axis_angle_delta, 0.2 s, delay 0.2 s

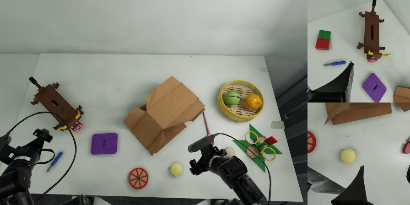R 186 -189 176, 30 18 -94, 51 -86 0, 68. L 201 396 299, 60 32 -73, 73 -60 33, 100. Camera 62 -21 943, 42 2 -91, 2 -100 -2

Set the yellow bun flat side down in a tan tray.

right position: -1.0 3.0 -4.0; rotation: -0.47 0.62 0.63 12.1; gripper: 6.8
left position: 0.2 0.1 0.1; rotation: -0.21 0.51 -0.84 0.3
